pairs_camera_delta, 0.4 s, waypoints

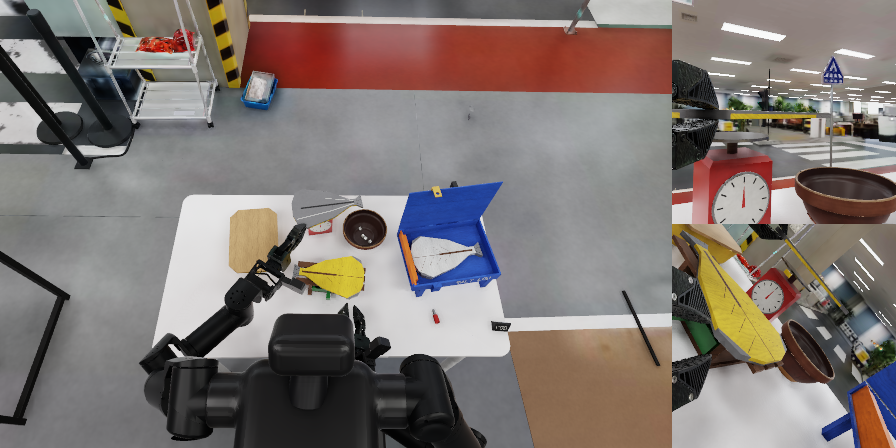R 47 278 1345, -10 -71 69, 80 36 48, 31. L -112 9 1363, 51 -74 43, -1 50 87, 9. Camera 1374, 2 -49 -87

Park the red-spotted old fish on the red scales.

R: position x=+4 y=+2 z=-2 rotation rx=+1.6 ry=-10.4 rz=+5.5 grip=+2 | L: position x=-4 y=-25 z=+32 rotation rx=-0.1 ry=-0.7 rz=-0.5 grip=-9
